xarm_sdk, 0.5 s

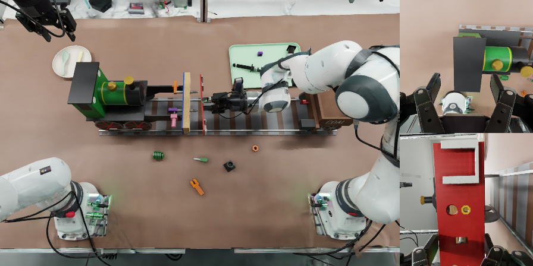R 370 14 149, -5 100 0, -1 0 -100, 64. L 445 457 457, -1 1 -100, 3 -100 -1, 70. Camera -92 21 1039, 35 1 -94, 0 -100 -1
right.set_servo_cartesian([369.8, 13.9, 148.9, -90.2, 0.4, 2.6])
right.set_gripper_position(634)
left.set_servo_cartesian([444.6, 457.1, 456.5, -179.4, 0.3, 1.9])
left.set_gripper_position(694)

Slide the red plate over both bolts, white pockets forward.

right.set_servo_cartesian([381.9, 18.9, 141.4, -90.2, -0.6, -0.1])
right.set_gripper_position(232)
left.set_servo_cartesian([444.7, 457.0, 456.4, -179.5, 0.3, 1.9])
left.set_gripper_position(692)
